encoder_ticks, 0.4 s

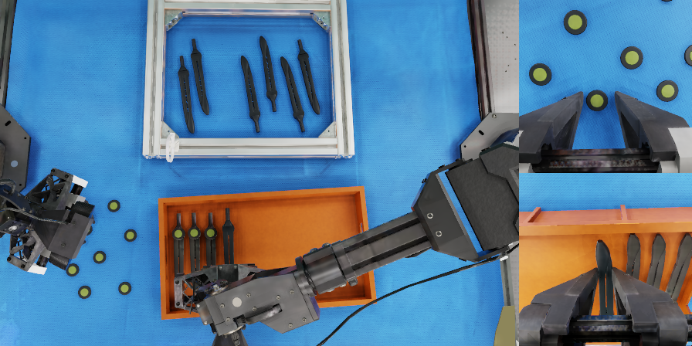R joints 23 45 -29 -6 78 -69, -187 29 37, 11 -1 -99, -5 100 -2, 12. L joints -35 -16 71 23 13 -35, -110 273 14, -14 -36 -92, -93 36 0, 29. Camera -162 16 787, 19 -4 -98, 1 -100 4
2305,2555,1718,1985,2931,1267,12,1653,1870,2858,2309,2200,1652,29

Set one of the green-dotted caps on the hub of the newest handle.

2305,2555,1718,1985,2932,1268,5,1660,1870,2860,2297,2200,1661,9
